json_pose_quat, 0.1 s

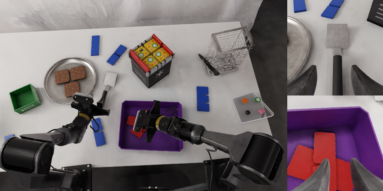R 227 13 91, 40 52 -76, 92 -26 30, 26. L 328 215 84, 81 -22 -54, -26 -97 0, 44. Camera -2 0 906, 38 1 -93, -4 -100 -2
{"right": {"position": [0.227, 0.013, 0.091], "rotation": [0.077, -0.717, -0.603, -0.341], "gripper": 0.026}, "left": {"position": [0.328, 0.215, 0.084], "rotation": [0.064, 0.870, -0.113, 0.476], "gripper": 0.044}}

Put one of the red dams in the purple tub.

{"right": {"position": [0.228, 0.000, 0.150], "rotation": [0.081, -0.729, -0.585, -0.345]}}
